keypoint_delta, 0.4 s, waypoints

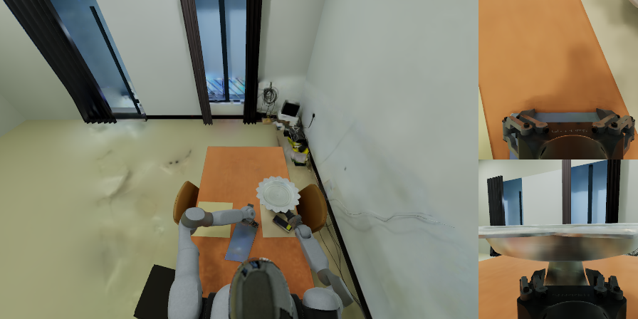R 266 1169 733, -43 4 90, 90 0 43, 67. L 56 1299 589, 8 97 23, 95 0 -32, 102. Camera 1300, -1 72 70, 100 1 0

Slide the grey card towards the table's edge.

R500500500538500518463500482 L498499476499502488504502500
